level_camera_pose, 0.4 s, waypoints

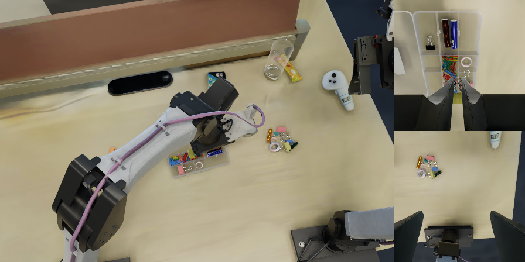R 355 551 328, -6 90 44, 99 0 13, 87. L 21 779 272, 28 96 7, 27 -1 -96, 10. Camera 868, 0 92 38, 100 0 0
R589638332494590544599500513087 L505695318528596507527499404010

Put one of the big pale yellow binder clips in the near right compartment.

L518701318524597506529498404000
